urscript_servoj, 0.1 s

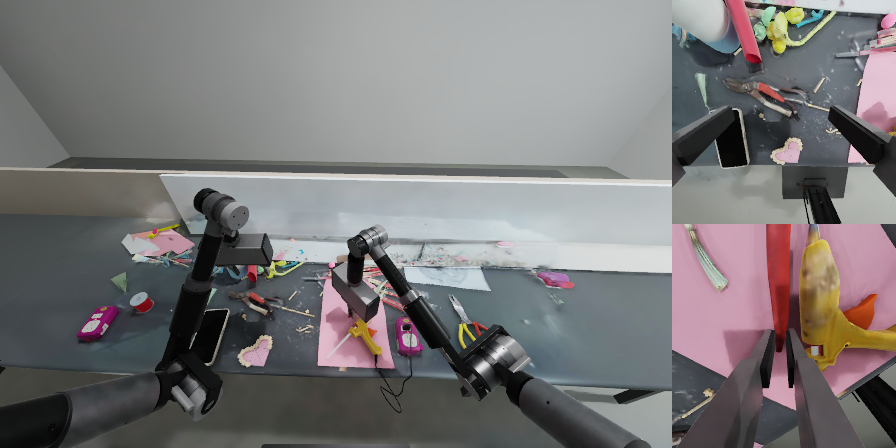R joints 140 -101 -122 -70 19 117 90, 518 -52 37, 0 -1 -100, -79 -61 1, 9. L joints -119 -104 121 -112 3 134 -31, 569 244 178, 21 0 -98, 0 -100 0, 82. Torso joints 492. Base. Camera 139 1 711, 77 0 -63, 0 -100 0
servoj([2.4394, -1.7631, -2.1216, -1.2157, 0.3300, 2.0459, 1.5740]) # right
rq_move(229) # right
servoj([-2.0741, -1.8087, 2.1036, -1.9597, 0.0592, 2.3310, -0.5374]) # left
rq_move(0) # left
set_torso([0.492])
set_base([0.000, 0.000, 0.0000])

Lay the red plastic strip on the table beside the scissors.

servoj([2.4768, -1.7552, -2.1083, -1.2860, 0.3713, 2.1298, 1.5164]) # right
rq_move(255) # right
rq_move(3) # left
set_base([0.000, 0.000, -0.0002])
